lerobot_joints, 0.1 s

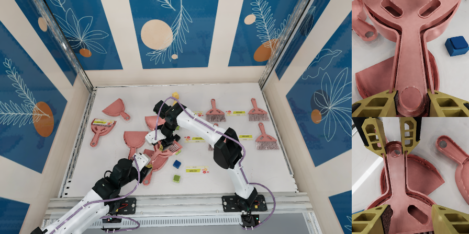R joints 48 125 116 -71 -33 -79, 247 94 136, -30 47 -83, 78 63 7, 39. L joints -38 27 8 -15 5 4, 176 146 74, 59 -58 -55, -70 -72 1, 23. Camera -140 6 974, 55 0 -84, -2 -100 -1
{"right_j1.pos": 47.6, "right_j2.pos": 125.0, "right_j3.pos": 116.4, "right_j4.pos": -71.5, "right_j5.pos": -32.5, "right_j6.pos": -79.5, "right_grip.pos": 42, "left_j1.pos": -38.2, "left_j2.pos": 26.7, "left_j3.pos": 8.3, "left_j4.pos": -15.3, "left_j5.pos": 5.2, "left_j6.pos": 3.9, "left_grip.pos": 25}

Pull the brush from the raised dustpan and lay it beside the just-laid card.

{"right_j1.pos": 50.4, "right_j2.pos": 129.7, "right_j3.pos": 119.2, "right_j4.pos": -74.9, "right_j5.pos": -37.9, "right_j6.pos": -83.9, "right_grip.pos": 41, "left_j1.pos": -38.2, "left_j2.pos": 26.7, "left_j3.pos": 8.3, "left_j4.pos": -15.3, "left_j5.pos": 5.2, "left_j6.pos": 3.9, "left_grip.pos": 0}
